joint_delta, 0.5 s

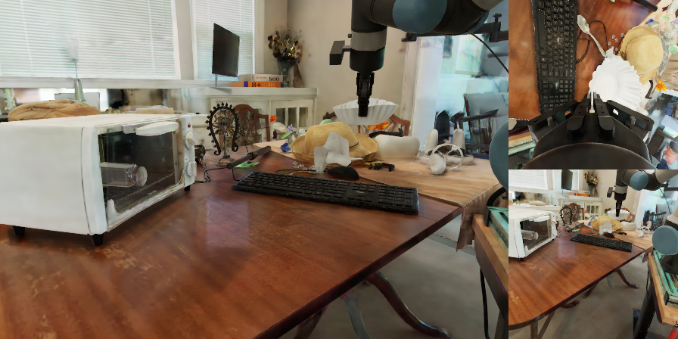R joints -222 -100 129 -138 -107 -50, 374 -247 217, 4 -42 -91, 9 -90 43, 5. Camera 275 624 258, 41 -88 -23, -91 -42 0

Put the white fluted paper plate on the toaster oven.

R716590333584498507496
